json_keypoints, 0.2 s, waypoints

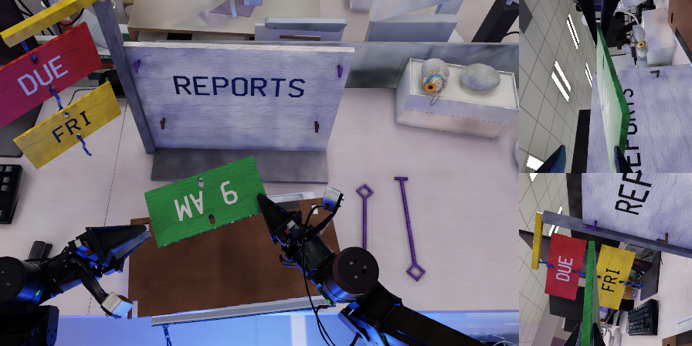R 315 -61 259, 82 57 9, 21 -14 -97, 5. L 284 136 249, 39 -92 7, 15 -1 -99, 31. Camera 6 -6 899, 49 -7 -87, -10 -99 3
{"right": {"points": [217.2, -128.8, 248.1, 312.7, -58.8, 271.4, 317.9, -62.3, 247.2]}, "left": {"points": [237.3, 246.6, 240.4, 287.3, 135.8, 223.8, 279.8, 136.5, 274.0]}}

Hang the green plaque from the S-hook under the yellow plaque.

{"right": {"points": [223.7, -129.9, 246.1, 323.5, -66.2, 267.8, 325.9, -66.3, 248.0]}, "left": {"points": [237.8, 246.5, 238.9, 288.0, 135.8, 223.1, 281.7, 137.1, 272.3]}}
